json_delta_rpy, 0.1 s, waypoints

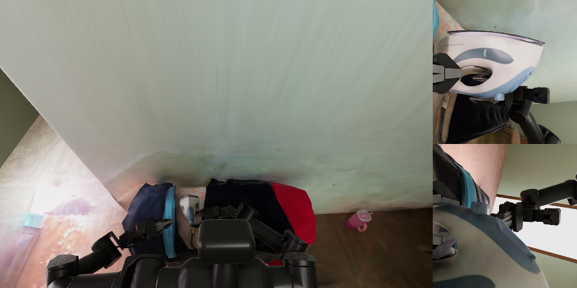R 315 146 101, -17 97 -18, 96 21 21, 37. L 302 256 119, 44 -88 -20, -90 -41 -18, 0. Camera -64 31 1183, 64 -1 -77, 0 -100 1

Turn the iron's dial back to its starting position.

{"right": {"position": {"x": 0.3, "y": 0.5, "z": 0.2}, "rotation": {"roll": -0.1, "pitch": 0.2, "yaw": 0.0}, "grip": 0.49}, "left": {"position": {"x": -0.2, "y": 0.1, "z": 0.5}, "rotation": {"roll": 0.0, "pitch": 0.0, "yaw": -0.1}, "grip": 0.38}}
